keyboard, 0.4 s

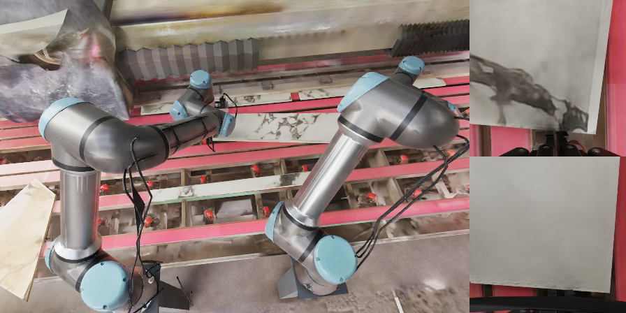R 602 986 749, 0 100 -1, -5 1 100, 10. L -134 987 705, 0 100 0, 7 0 -100, 6. Camera 1002, -2 86 50, 100 2 0

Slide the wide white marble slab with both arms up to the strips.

R> w5 q1 x1 L> w1 q1
